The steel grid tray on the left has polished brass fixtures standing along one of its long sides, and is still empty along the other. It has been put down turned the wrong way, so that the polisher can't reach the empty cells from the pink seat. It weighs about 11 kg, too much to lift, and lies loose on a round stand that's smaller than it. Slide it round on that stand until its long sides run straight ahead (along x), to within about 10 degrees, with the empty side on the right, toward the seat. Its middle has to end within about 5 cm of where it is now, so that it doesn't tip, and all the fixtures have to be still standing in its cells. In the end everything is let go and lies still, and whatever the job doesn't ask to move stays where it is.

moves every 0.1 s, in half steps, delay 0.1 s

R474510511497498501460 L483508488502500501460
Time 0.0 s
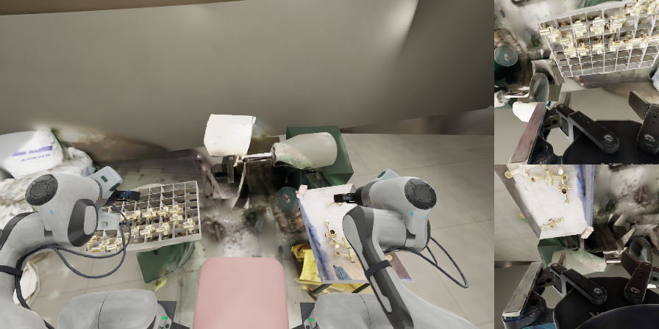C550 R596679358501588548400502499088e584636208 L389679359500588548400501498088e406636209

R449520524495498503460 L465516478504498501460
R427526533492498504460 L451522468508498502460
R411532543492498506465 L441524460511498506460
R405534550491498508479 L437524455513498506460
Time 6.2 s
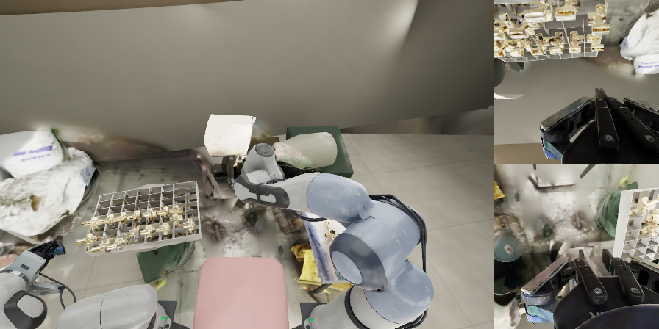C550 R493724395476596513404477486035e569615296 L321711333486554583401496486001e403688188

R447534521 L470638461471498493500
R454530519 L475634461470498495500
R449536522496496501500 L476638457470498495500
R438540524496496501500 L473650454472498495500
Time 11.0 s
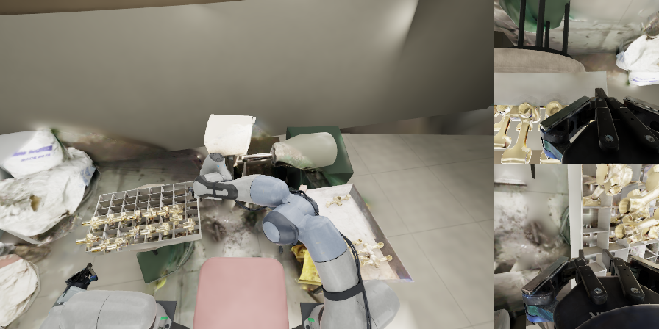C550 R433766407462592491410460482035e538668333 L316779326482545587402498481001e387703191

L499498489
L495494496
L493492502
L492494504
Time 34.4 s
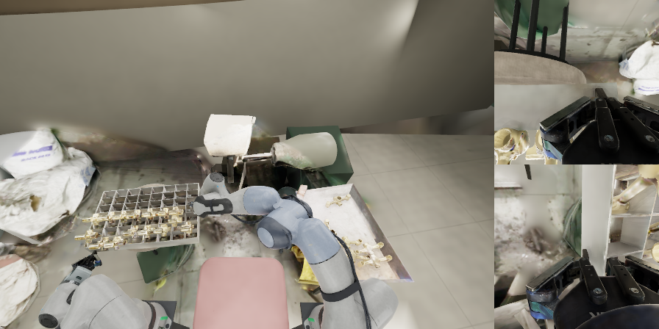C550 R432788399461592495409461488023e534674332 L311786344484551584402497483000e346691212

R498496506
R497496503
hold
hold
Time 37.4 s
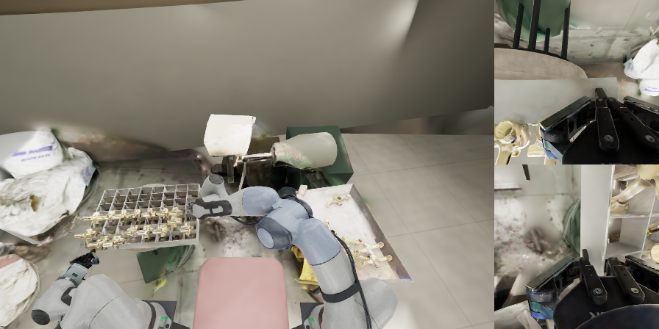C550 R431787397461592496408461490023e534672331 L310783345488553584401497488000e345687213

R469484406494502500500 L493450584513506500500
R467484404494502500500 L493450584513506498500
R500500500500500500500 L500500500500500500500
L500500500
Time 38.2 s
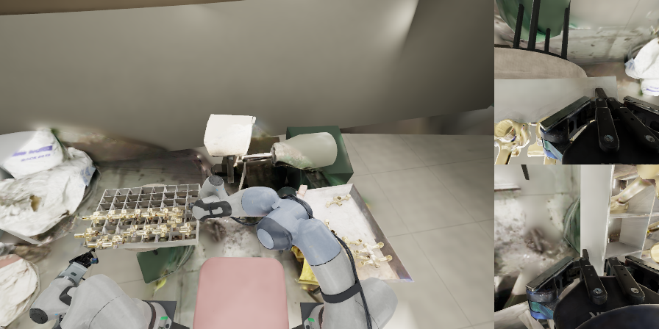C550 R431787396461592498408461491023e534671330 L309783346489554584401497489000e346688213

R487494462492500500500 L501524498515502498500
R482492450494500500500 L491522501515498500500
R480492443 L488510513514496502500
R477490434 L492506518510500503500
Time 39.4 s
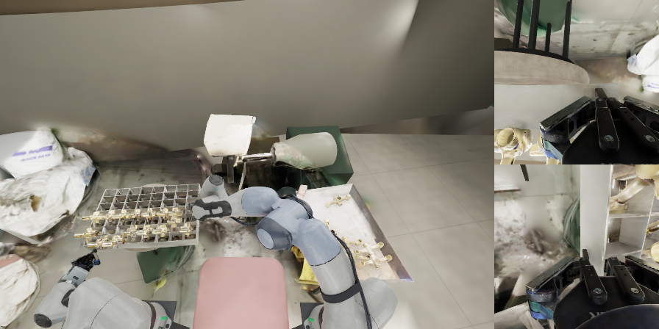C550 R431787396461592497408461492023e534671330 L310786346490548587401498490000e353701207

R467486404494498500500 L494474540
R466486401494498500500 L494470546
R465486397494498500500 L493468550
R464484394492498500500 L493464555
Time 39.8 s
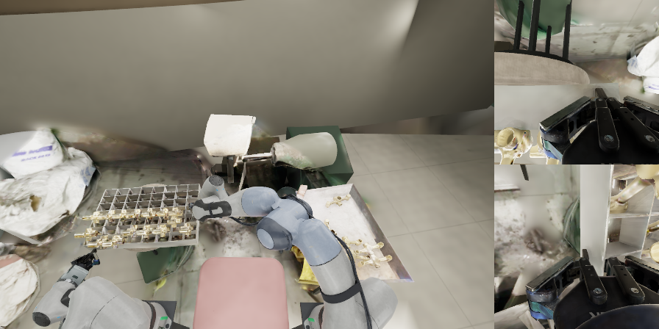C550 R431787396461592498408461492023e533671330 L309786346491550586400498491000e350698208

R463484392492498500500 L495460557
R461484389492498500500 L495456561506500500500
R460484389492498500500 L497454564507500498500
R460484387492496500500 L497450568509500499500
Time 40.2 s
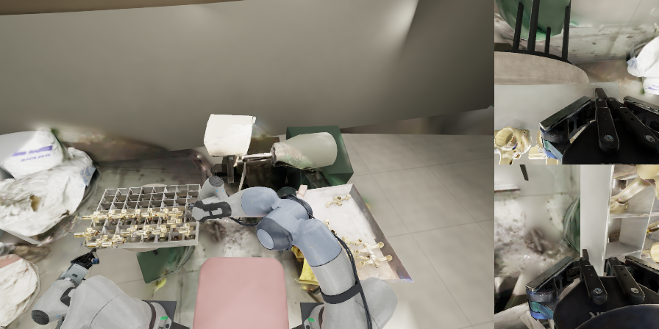C550 R431787395461592498408461493023e533670330 L309786347490552585400497491000e348695211

R460484387492498500500 L497450568509500499500
R458484386492498500500 L497452568509502499500
R458484386492498500500 L497452568509504499500
R456484386491498501500 L497452568509506499500
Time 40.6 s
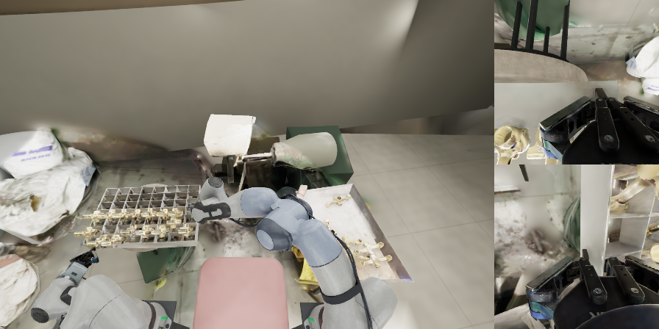C550 R431787395461592499408461494023e533669329 L308785348490552585401497490000e346693212

R457484384491500501500 L497452570509506499500
R455484383491500501500 L497454570509506497500
R455484383491500501500 L496454572511506497500
R454484381491500501500 L496454572511508497500
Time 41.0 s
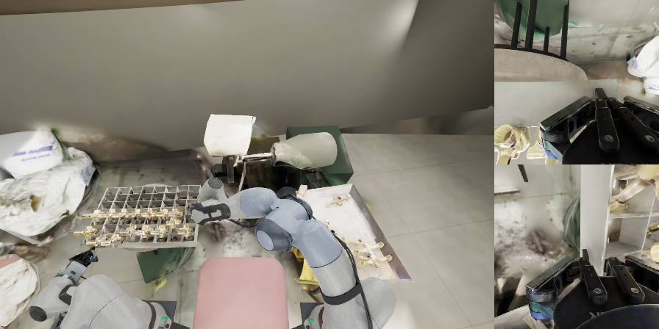C550 R431787394461592500408462495023e533668329 L307784349491553584400496492000e345692213

R454484381491502501500 L496454574511508497500
R500500500500500500500 L500500500500500500500
R500500500 L500500500500500500500
hold
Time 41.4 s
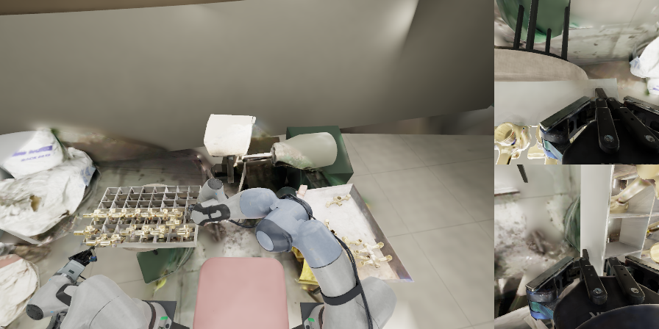C550 R431787393462592500408462496023e533668328 L307784349493554584400496494000e346692212

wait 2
R498500499496500501500 L503506499507502498500
R499500497491500501500 L503514497514504496500
R494498486491500501500 L503518499514504496500
R489496476493500502500 L494514505515500498500
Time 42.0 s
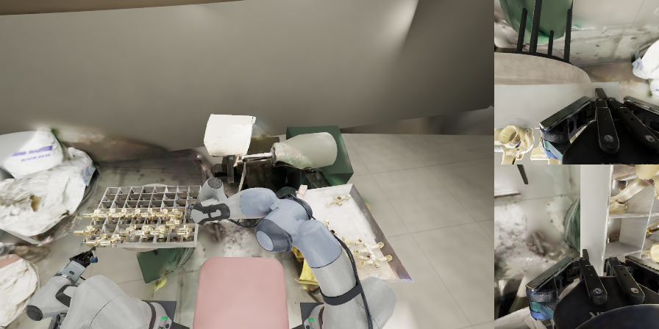C550 R431787393462592498408462496023e533668328 L308786348495554584400497496000e348695211

R484494464 L491504514515498500500
R480492452 L494502519511500499500
R478490445 L496500520e491510510
R474488435 L495498517e481494515
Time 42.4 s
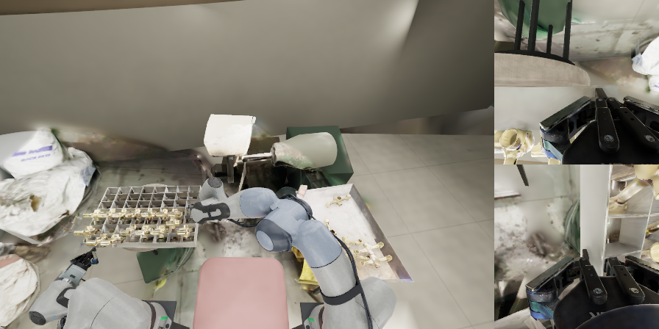C550 R431787393462592498408462496023e533669329 L307787349495548587400498495000e353704207

R473488433 L496494518
R472488428 L500488521
R471486426 L501484523
R470486423 L501480530
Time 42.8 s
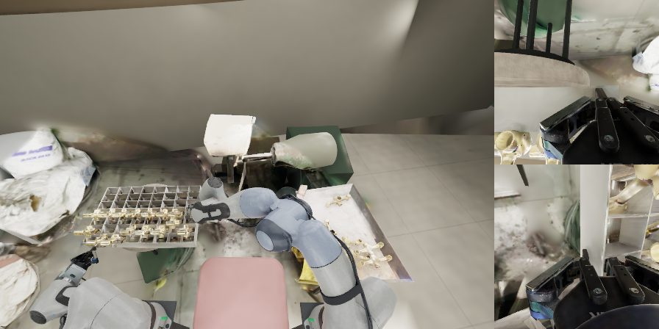C550 R431787393462592498408462496023e533669329 L307787349495548588400498495000e353704208

R467486418 L500476534
R466484416 L501474538
R465484411 L501470542
R464484409 L502468547
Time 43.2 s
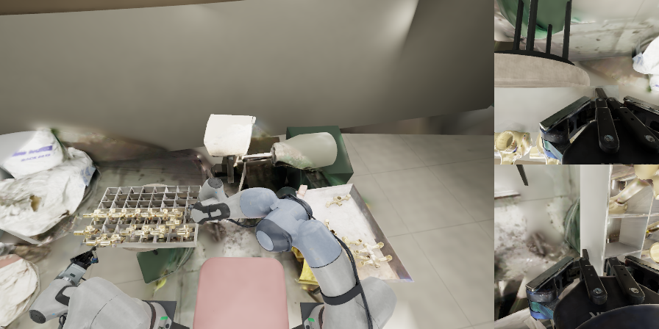C550 R431787393462592498408462497023e533668328 L307787349495549587400498496000e351702208

R462484406 L501464551
R462482402 L502462555e453472542
R460482399 L502458561e453472544
R459482397 L501454563
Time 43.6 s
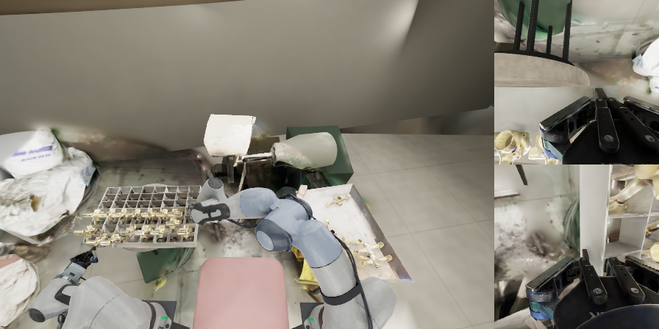C550 R431787393461592499408461497023e533668328 L307787349495550586400498495000e349699210

R456480392494498500500 L504452566
R455480391494496500500 L506450569506502502500
R455480391494498500500 L506450567506502502500
R455480391493498502500 L506452567506504500500
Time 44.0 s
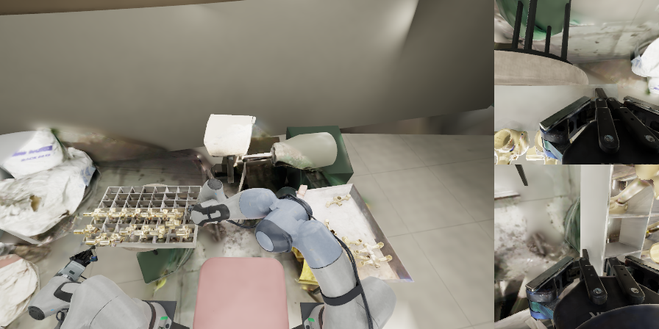C550 R431787392462592499408462497023e532668328 L306786351494552585400498494000e346696212

R500500500500500500500 L500500500500500500500
R500500500
hold
hold
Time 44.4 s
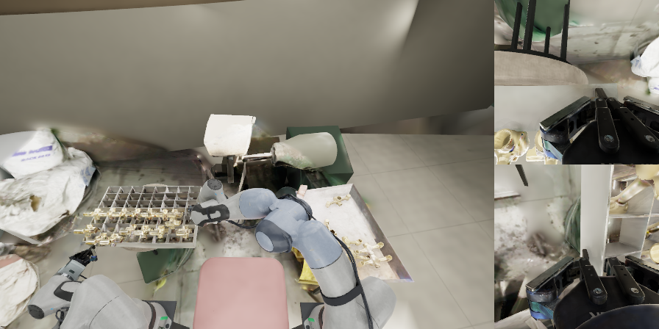C550 R431787392462592499408462497023e532667328 L305786351494552585400497495000e345695213

R493498487497502501500 L501498504504504499500
R489494476493502502500 L502494507509508497500
R484492464495502503500 L500490513509506497500
R480490452 L495486517509504499500
R476488442 L494484525508502500500
R474488435 L499484531
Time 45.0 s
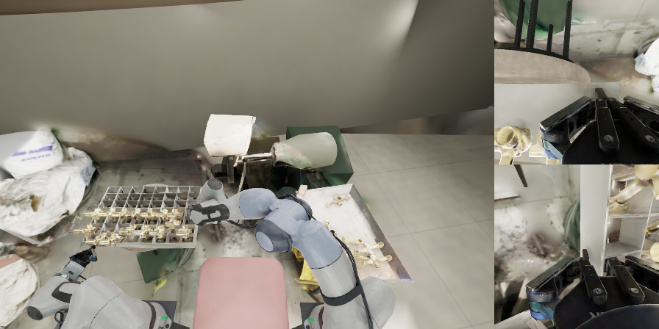C550 R431787392462592499408462498023e532667328 L306786351496550586400498497000e348698211

R473486433 L498482533
R472486430 L499478537
R471486426 L499476542e473492525
R470486423 L501474544
R468484421 L501472549
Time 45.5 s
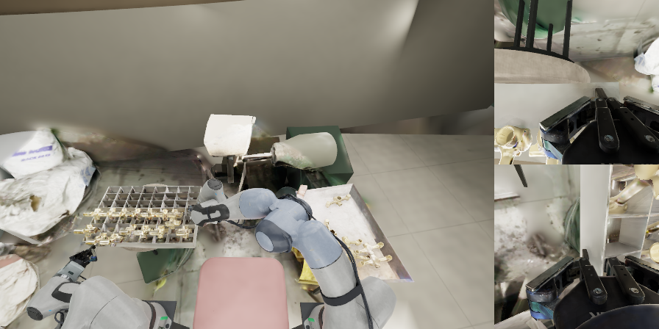C550 R431787392462592499408462499023e532667328 L306786351497550587400499497000e348698211

R467484418 L502470553
R466484416 L502466555
R465484411 L502464559
R464484409 L503462564
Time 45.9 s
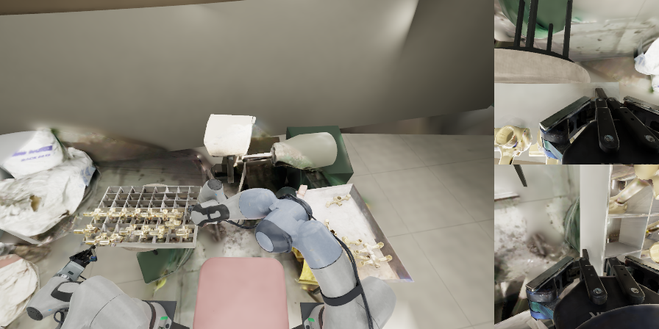C550 R431787392462592500408462499023e532667328 L306786351497550586400499497000e347697211

R462482406 L504458566
R461482404494498500500 L506456569
R460482401494498500500 L507454571
R460482401493498502500 L507454571504504499500
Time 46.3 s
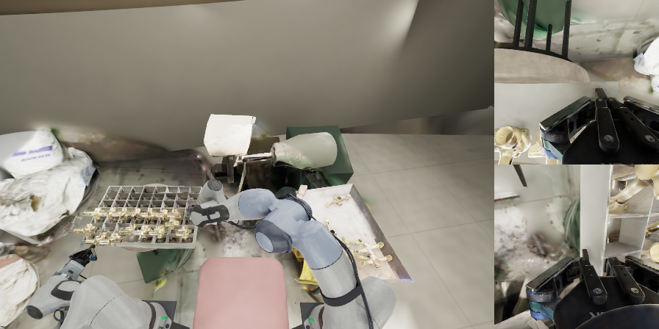C550 R431787391462592500408462499023e532667327 L306785352496551586400498497000e346696212

R458482399493500502500 L506456573505504497500
R458482399493500502500 L506456573507506498500
R457482398493502502500 L506456575507508498500
R457482396493502502500 L505456577507508498500
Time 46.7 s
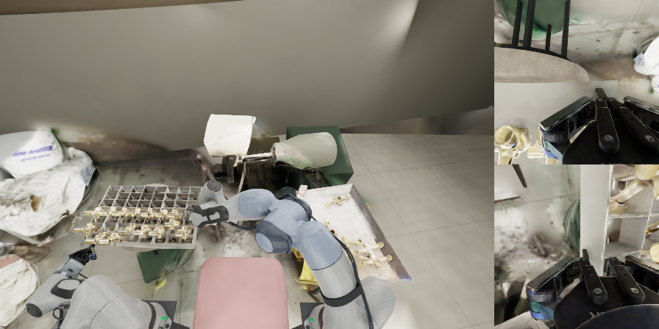C550 R431787391462592500408462500023e532666327 L305785352496551586400497497000e345695213

R500500500500500500500 L500500500500500500500
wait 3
R495498488497500501500 L501498504504504499500
R491496476495500503500 L502496507507506498500
R486494466495500503500 L502492513507506498500
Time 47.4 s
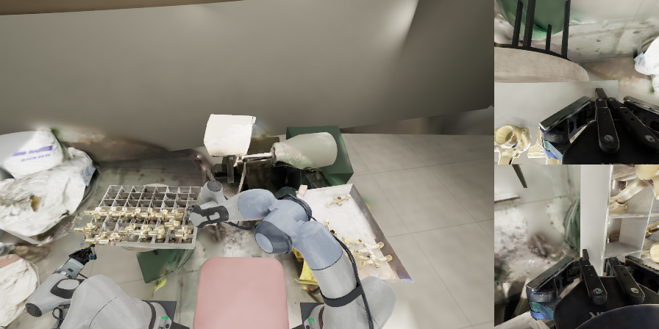C550 R431787391462592500408462500023e532666327 L306785352497552586400498498000e345695213

R481492454 L498486518507504498500
R477490447 L497484524506504500500
R473490439 L497480530
R471488432 L499476537
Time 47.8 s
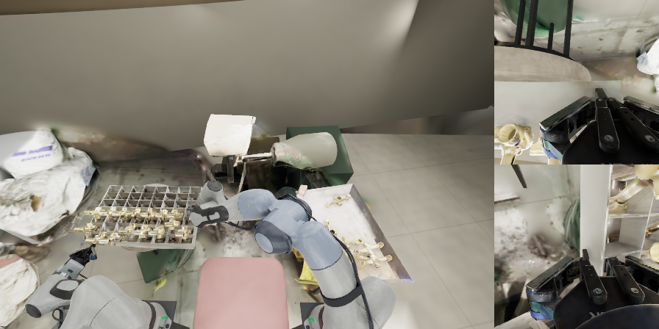C550 R431787390462592500408462501023e531666327 L306785353498550586400499499000e346696212

R468488427 L499474542
R466486420 L500470546
R464486415 L500468552
R462484408 L501464557
R459484403 L501460563
R457482396 L502456568e459480544
R455482391493498502500 L504454573
R453482389493500502500 L503454576504506501500
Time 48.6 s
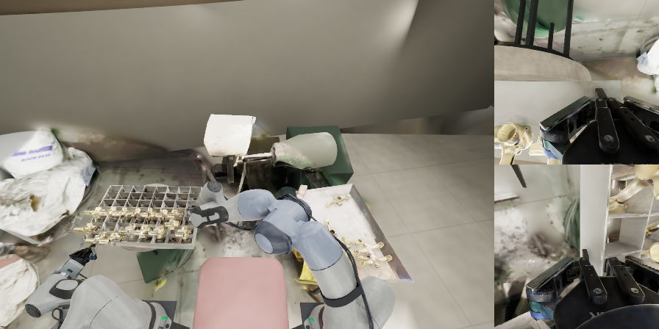C550 R431787390462592501408462501023e531666326 L306785353498550586400499499000e346696213

R453482389493502502500 L503456576503508503500
R451482388493502502500 L505456577504510501500
R449482388493502502500 L505458577506512502500
R449482388493502502500 L504460579506512500500
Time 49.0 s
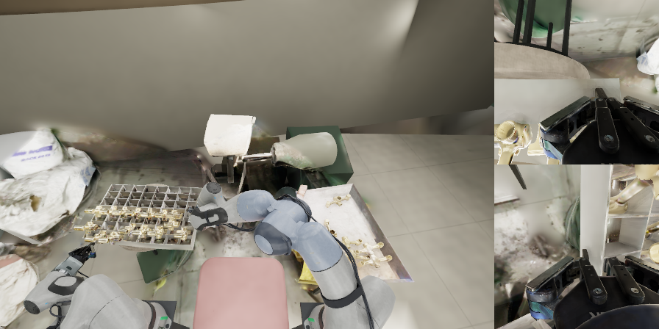C550 R431787389462593502407462503023e531665325 L304784355499551586400498499000e343693215

R448482385493504502500 L504462579506512500500
R446482384492504504500 L504462581507514498500
R500500500500500500500 L500500500500500500500
R500500500500500500500 L500500500
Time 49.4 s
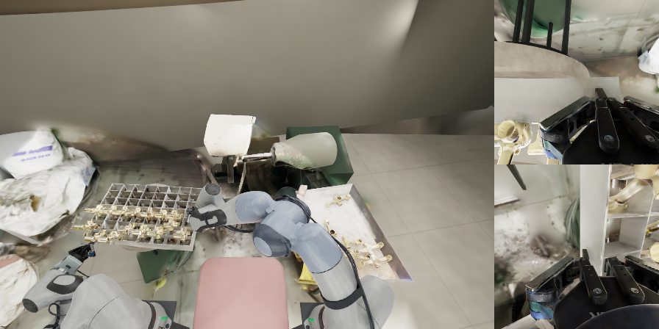C550 R431787388463593503407463505023e530664324 L304784355499552586400498501000e343693216

L508496496
L508492502
L507492504e503498499
L506492502
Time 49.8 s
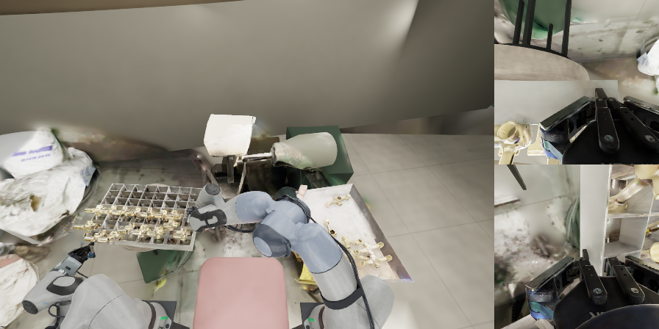C550 R431787388463593503407463505023e530664324 L304784354499552585400499500000e343693215

L506492502
R498500499497500503500 L491494508506508502500
R498500499492498506500 L479496514510514501500
R498500499492498504500 L477498514510512501500
R498500499494500505500 L474500511508506502500
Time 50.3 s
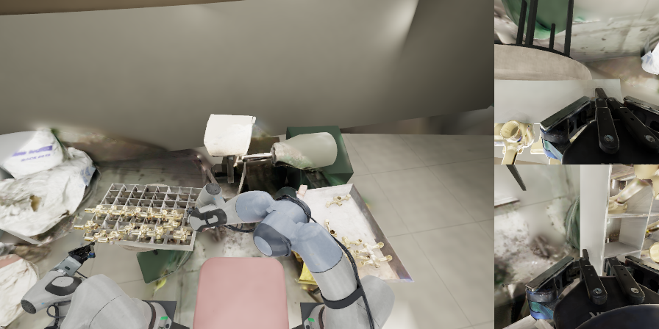C550 R431787388462593502408462505023e530664325 L304784355503551586400499504000e344694215

R493496489 L482502511506502502500
R488492477 L491500514
R481488467 L495498515
R476484457 L495496515
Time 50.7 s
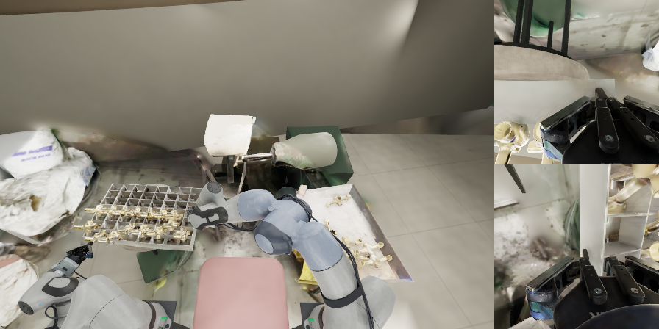C550 R431787388462592500408462506023e531665326 L302784356503549587400499504000e345698214

R472482449 L496494520
R468478442 L497492524
R464476436 L497490529e478490524
R462474429 L499488537e472486529
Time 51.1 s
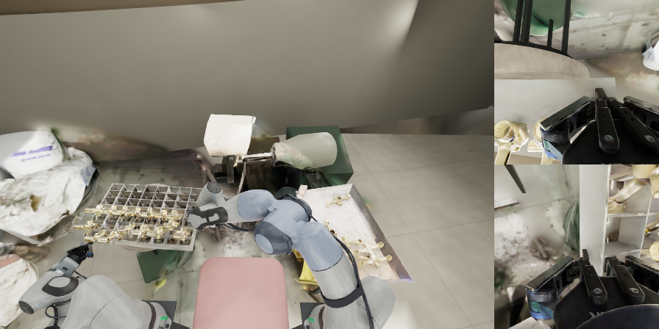C550 R431787388462592500408462505023e531665326 L302784356503549587400498504000e345698214

R459472424 L501484544
R454470419 L501480551
R452468414 L503478558
R449466408 L503474564
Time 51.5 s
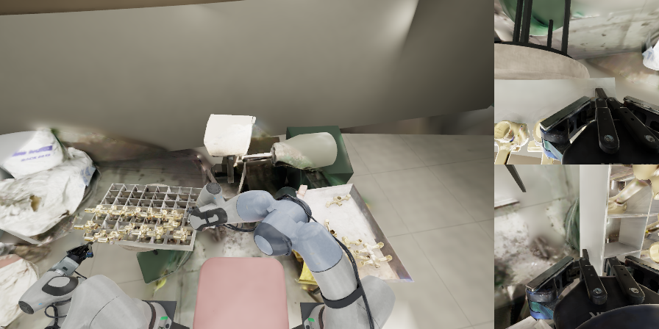C550 R431787388462593501408462505023e531664325 L302784356503549587400498504000e344698214

R447464403 L505472571
R443462400 L508468574
R500500500500500500500 L500500500500500500500
R500500500
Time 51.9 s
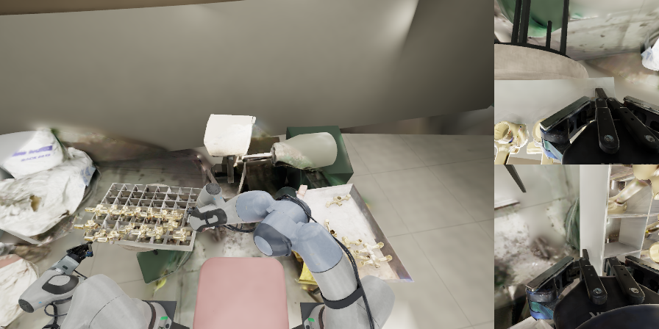C550 R431787388463593502407463506023e530664325 L301784356502550587400497504000e343696215

hold
hold
R503500503500500500512
R508500507500500500512
R515482507500500500511
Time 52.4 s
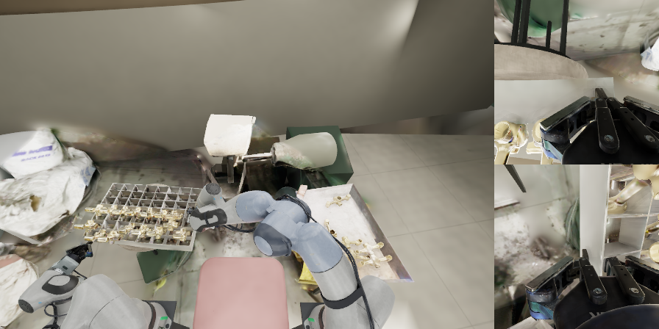C550 R431787388463593502407462506029e530664325 L301784356502550587400497504000e343696215

R522466505
R535436503
R545408497
R550410487504484499509
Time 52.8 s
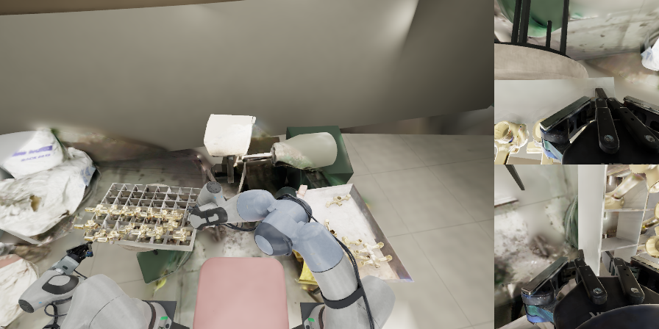C550 R431782390461592503408461506035e532662325 L301784357502550587400497504000e343696215

R552424474511468499509
R553446464515456498508
R552464462519450500500
R549474463523450499500
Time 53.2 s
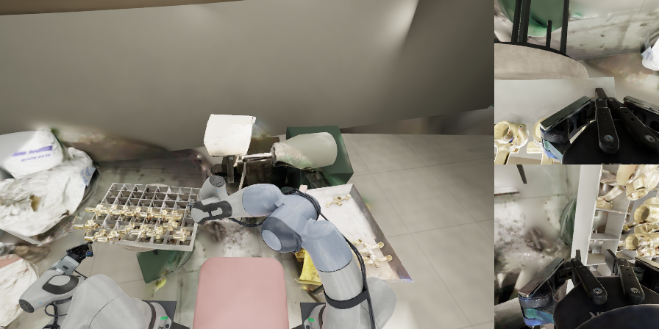C550 R433774389459591501409459490044e536655325 L301784357502549587400497504000e343696215

R546476466525448500500
R544476468528448498500
R542474467530448499500
R542472465531448501500
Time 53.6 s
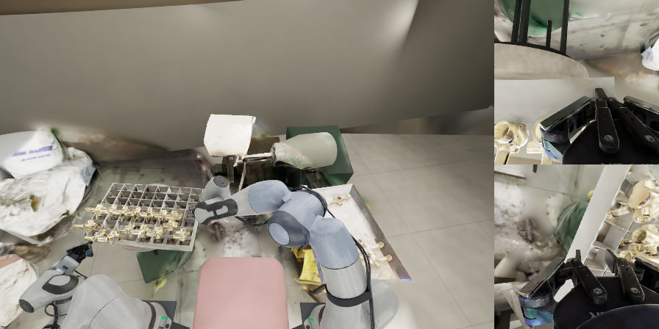C550 R435772386457590500417460462044e541652327 L301784357502549587400497504000e343696215

R541474463531448501500
R542476461532448499500
R542478461532448499500
R540478458532450499500
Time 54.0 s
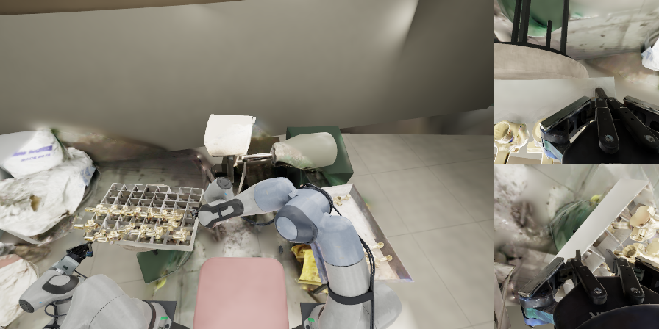C550 R437769383454589500434465434044e546650329 L301784357502549587400497504000e343696215

R539480458532450499500
R539482456532450499500
R539482456532448499500
R537484455534448500500
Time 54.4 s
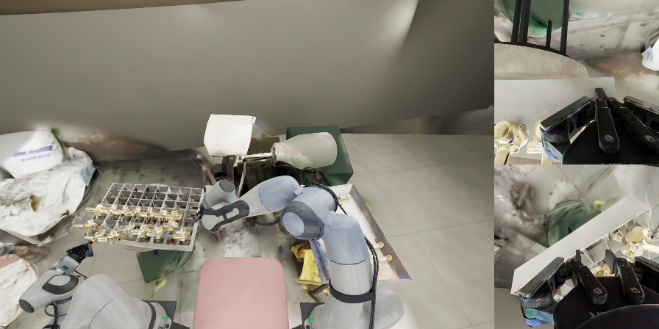C550 R437768380452588500451473417044e550648330 L301784357502549587400497504000e343696215

R537484455534448500500
R536486453534450500500
R535488450533450502500
R533490449533450502500
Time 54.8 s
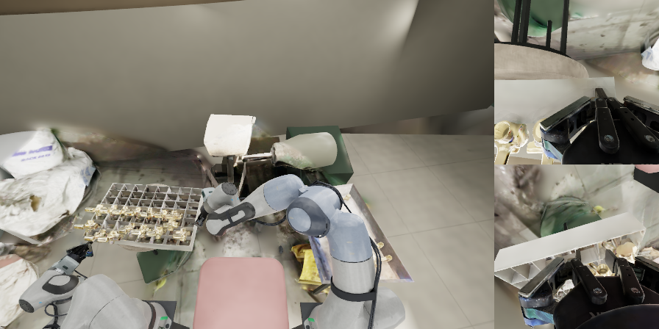C550 R438766376449586501478488403044e554648332 L301784357502549587400497504000e343696215

R533490449535450503500
R530494451535450503500
R528494450535450503500
R525496447533448502500
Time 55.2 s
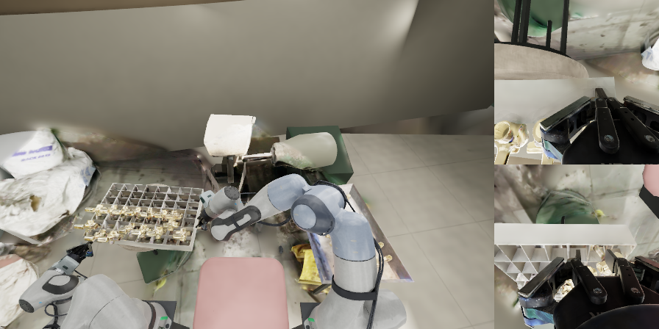C550 R439766372447585502499502400044e557647333 L301784357502549587400497504000e343696215

R523498446533448502500
R521500448535450503500
R521502448534450504500
R519504447534450504500
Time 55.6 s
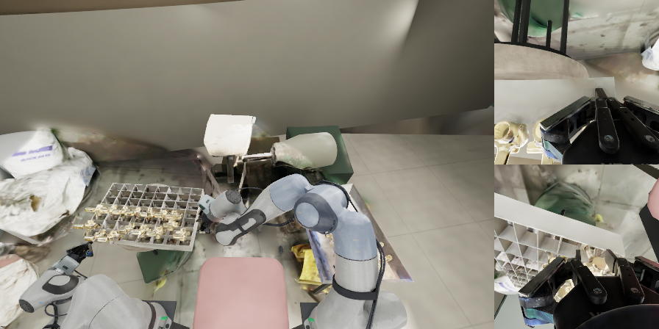C550 R440766368446584502524518405044e559647333 L301784357502549587400497504000e343696215

R519506447534450504500
R516508448534450504500
R516510448532450504500
R514514450532450506500
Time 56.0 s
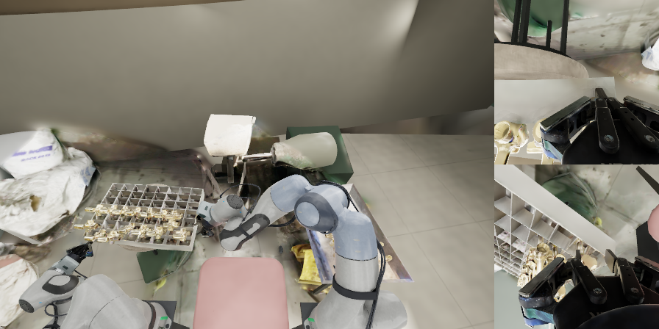C550 R440766364444583503546534418044e559647333 L301784357502549587400497504000e343696215

R512516449534450506500
R509518451534450506500
R510520449534452506500
R506522447534452506500
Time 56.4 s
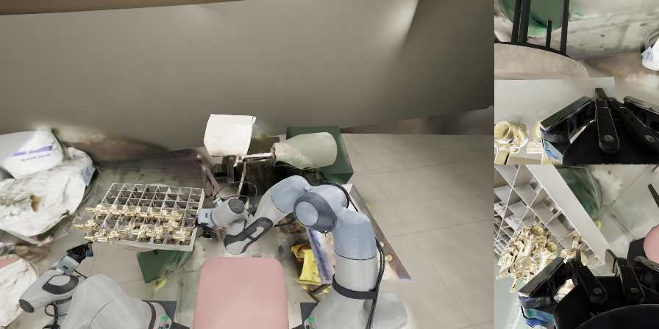C550 R439767361441581504562548438044e559648334 L301784357502549587400497504000e343696215

R502522446534450504500
R501522450532454504500
R500520454530458505500
R499516462525464506500
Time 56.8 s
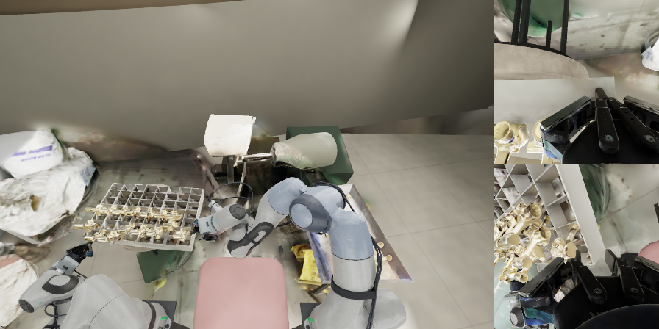C550 R439770358439579504573558463044e556650334 L301784357502550587400497504000e343696215

R498516466523464505500
R495516469524464503500
R494516473523466505500
R497512476515476505500
